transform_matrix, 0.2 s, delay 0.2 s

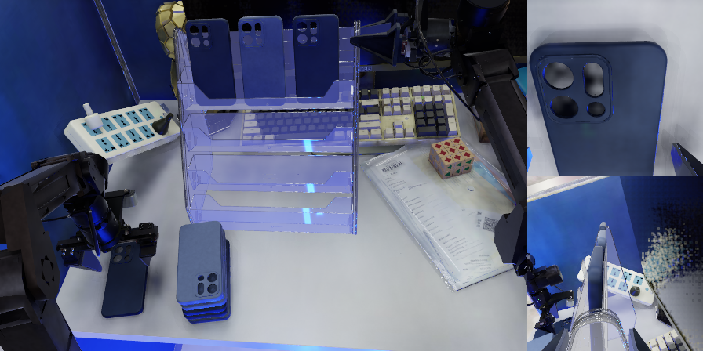R 579 -31 301, 7 100 5, 95 -5 -30, 41. L 318 388 30, -1 0 -100, 15 -99 0, 87. Camera -121 2 766, 65 15 -74, 9 -99 -12
right matrix: 0.299 0.952 0.065 0.579 -0.063 -0.049 0.997 -0.031 0.952 -0.302 0.046 0.301; gripper: 0.041
left matrix: 0.989 0.146 -0.006 0.318 0.146 -0.989 -0.002 0.388 -0.006 0.001 -1.000 0.030; gripper: 0.087

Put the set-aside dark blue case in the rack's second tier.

right matrix: 0.298 0.952 0.067 0.579 -0.064 -0.050 0.997 -0.031 0.952 -0.301 0.046 0.301; gripper: 0.026
left matrix: 0.989 0.146 -0.004 0.319 0.146 -0.989 -0.006 0.388 -0.005 0.006 -1.000 0.016; gripper: 0.088
